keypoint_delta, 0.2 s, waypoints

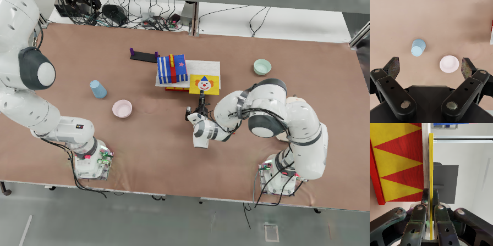R 123 1071 672, 6 0 100, 0 -100 0, 4. L -436 689 851, -2 100 -1, 99 2 -14, 85. Camera 1190, 2 92 40, 100 -2 0

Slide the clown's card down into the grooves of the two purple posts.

R497460497499495500500504500 L516501485486491486567507474
